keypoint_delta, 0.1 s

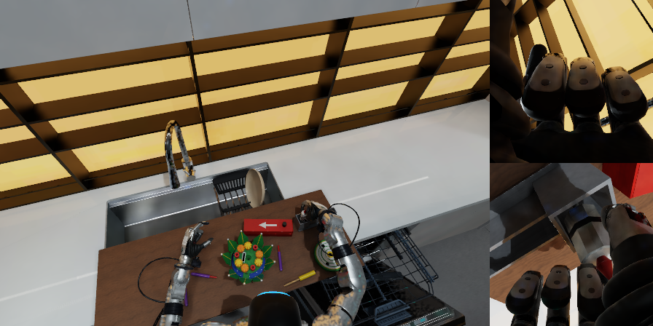R 230 941 484, -59 81 -4, -8 -11 -99, 35, tips 11 -83 146, 9 -129 144, 12 -90 92, 28 -90 92, 44 -95 87. L -140 872 382, 88 17 44, -28 -56 78, 47, tips -10 83 139, -11 144 136, 0 97 84, 14 99 85, 28 102 82. Camera 1038, -1 78 63, 100 1 0

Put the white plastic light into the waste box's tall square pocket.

R500499501502501505500500495t500500500i500500500 L502466499503507494498502503t501502500i501498500
